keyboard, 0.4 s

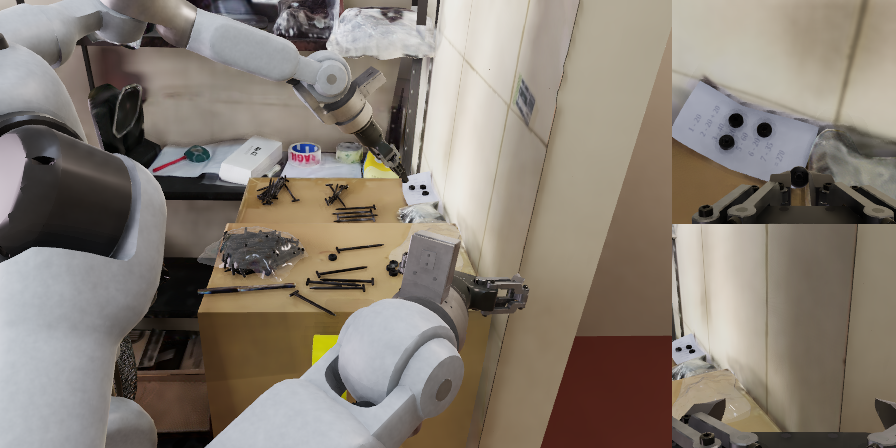R 180 398 613, 45 24 86, 89 1 -46, 102. L 150 516 1133, 58 78 25, 38 1 -92, 14. Camera 595, 0 49 87, 100 -1 0

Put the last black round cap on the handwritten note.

L> d13 f23 w39 q6 l1 x14
